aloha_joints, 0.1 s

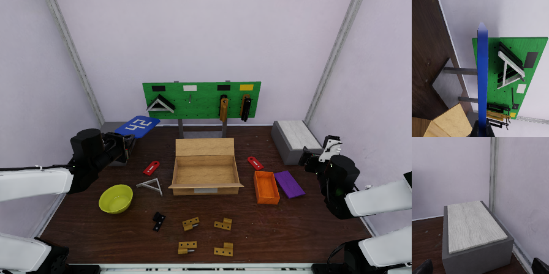R joints 8 78 12 62 23 3, 354 -419 170, 96 -26 -8, -27 -96 -2, 94. L joints -19 75 31 33 -1 -88, 389 274 214, 94 -29 -19, 17 -9 98, 6. Camera -162 2 664, 77 0 -63, 0 -100 0
[-0.325, 1.313, 0.545, 0.579, -0.026, -1.544, 0.06, 0.144, 1.364, 0.205, 1.078, 0.407, 0.060, 1.00]

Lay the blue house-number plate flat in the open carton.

[-0.315, 1.287, 0.532, 0.511, 0.254, -1.469, 0.00, 0.144, 1.364, 0.205, 1.078, 0.407, 0.060, 1.00]
